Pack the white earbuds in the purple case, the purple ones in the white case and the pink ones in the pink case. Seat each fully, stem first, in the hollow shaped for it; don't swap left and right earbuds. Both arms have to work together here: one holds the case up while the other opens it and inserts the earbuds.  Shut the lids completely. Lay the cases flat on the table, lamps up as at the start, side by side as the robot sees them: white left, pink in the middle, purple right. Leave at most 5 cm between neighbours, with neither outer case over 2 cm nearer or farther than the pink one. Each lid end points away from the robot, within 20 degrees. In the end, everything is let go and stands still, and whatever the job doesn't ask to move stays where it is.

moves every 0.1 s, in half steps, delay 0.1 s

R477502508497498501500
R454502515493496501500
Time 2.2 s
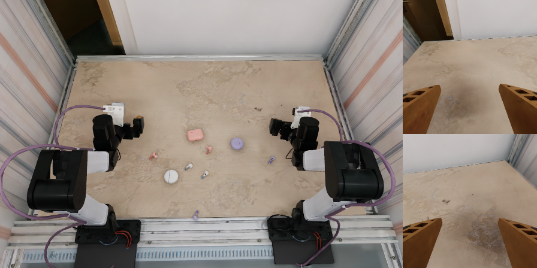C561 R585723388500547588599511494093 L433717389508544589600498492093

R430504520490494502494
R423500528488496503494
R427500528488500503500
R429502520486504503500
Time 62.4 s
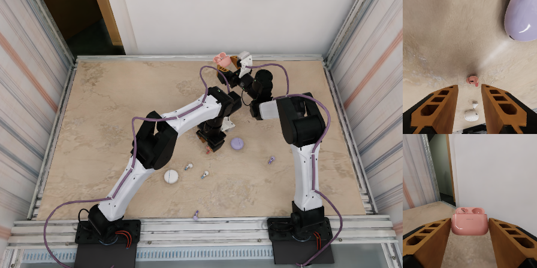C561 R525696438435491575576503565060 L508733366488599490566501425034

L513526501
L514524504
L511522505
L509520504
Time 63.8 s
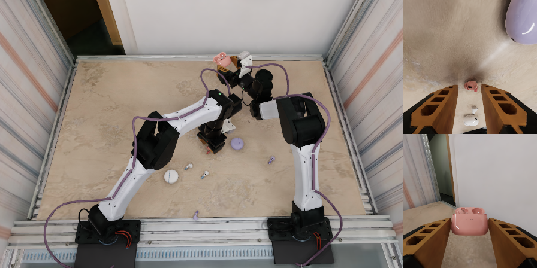C561 R525696438435491575576503565060 L509736366488599490566500425034

L508512501
L506508501
L504508500
L502506501
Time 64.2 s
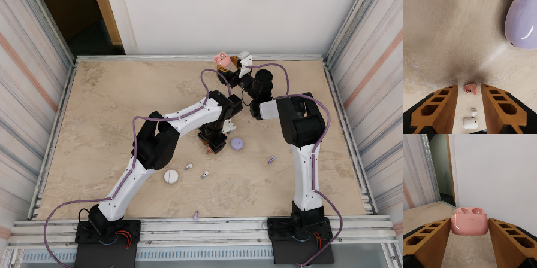C561 R525696438435491575576503565060 L510737366489599491566501425034

L500506500
L500506500
L500504500
L500504500
L500504500
L500504500
L500504500
L500504500
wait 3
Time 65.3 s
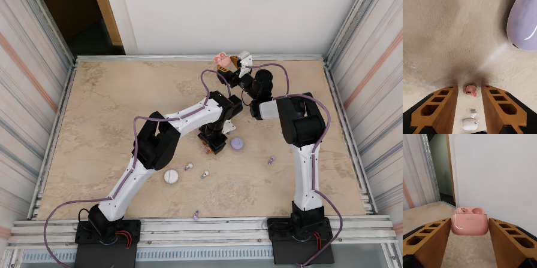C561 R525696438435491575576503565060 L510737366489599491567501425034

hold
L502502501
L502504501
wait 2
L501500498500500500484
L501500498500500500484
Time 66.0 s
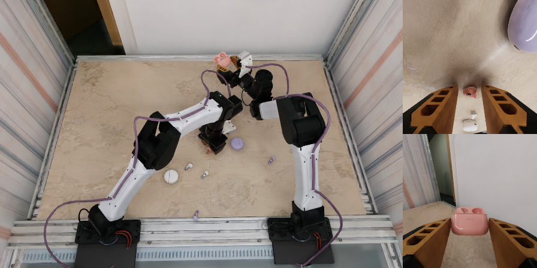C561 R525696438435491575576503565060 L510738366489599491567501426027

L500500500500500500491
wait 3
L500500500500502500506
hold
L500480500
L500460500
L496436505502498501500
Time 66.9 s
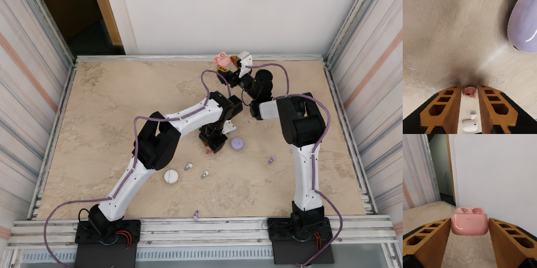C561 R525696438435491575576503565060 L510738366489599491567501426022

L489418511504494500500
L466414523508482501500
L447414532512472503500
L448418534514474502500
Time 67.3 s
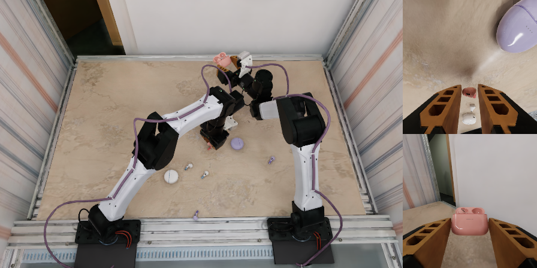C561 R525696438435491575576503565060 L510732367490599492569501428022

L440402548522468499500
L433392556527464498500
L441404547524470499500
L432408547525466502500
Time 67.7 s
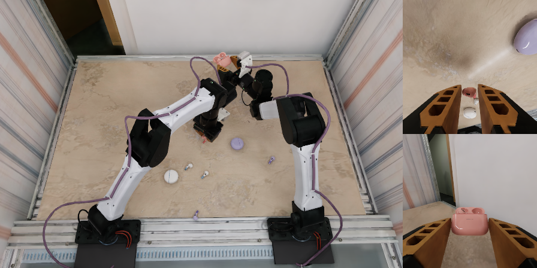C561 R525696438435491575576503565060 L505726373492600495579503439022

L424412546526464505500
L432422536523470503500
L426412540527466503500
L420406544530462502500
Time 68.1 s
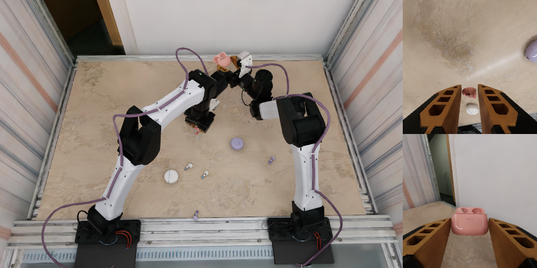C561 R525696438435491575576503565060 L497720379491600501588508453022

L433416539528468501500
L427412543530466500500
L421410542532462501500
L434420537529468499500
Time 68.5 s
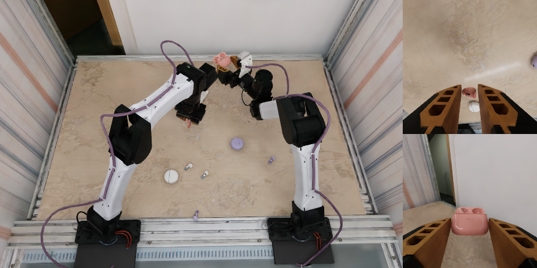C561 R525696438435491575576503565060 L489713382490599506594512468022

L428412541533466499500
L422410541535462500500
L433420534530468500500
R476500494501500498490 L426412536533464499500
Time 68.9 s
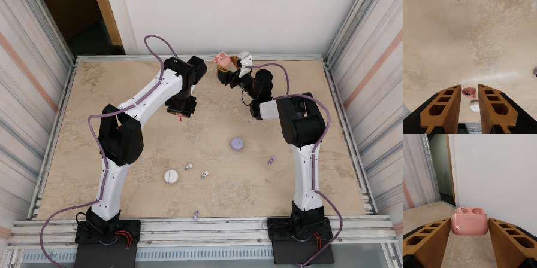C561 R525696438435491575576503565060 L482708386489599511598513482022

R453500488503500497490 L420410535535462500500
R458500491 L431420529532468501500
R439498485504502495490 L430418527532470501500
R435500485507506494490 L431420523532470501500
